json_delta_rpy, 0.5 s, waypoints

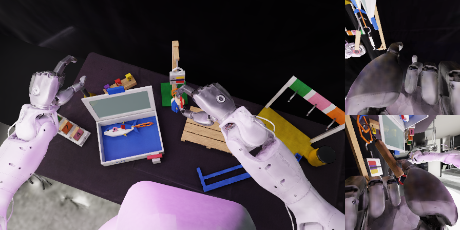R 470 90 322, 10 75 -66, -82 -32 -48, 17, tips -48 -81 193, -45 -107 194, -27 -77 97, -7 -80 91, 11 -88 81. L 484 431 311, 87 -35 -34, 48 49 73, 48, tips -53 66 196, -52 124 196, -27 77 97, -6 80 92, 12 87 83. Camera 179 28 1032, 32 10 -94, 28 -96 0

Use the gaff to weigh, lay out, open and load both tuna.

{"right": {"position": {"x": 0.1, "y": -0.1, "z": -0.2}, "rotation": {"roll": 0.0, "pitch": 0.0, "yaw": -0.1}, "grip": 0.00, "thumb": {"thumb_x": 0.0, "thumb_y": 0.1, "thumb_z": 0.1}}, "left": {"grip": 0.52, "thumb": {"thumb_x": 0.0, "thumb_y": 0.1, "thumb_z": 0.0}, "index": {"index_x": 0.3, "index_y": -0.8, "index_z": -0.1}}}
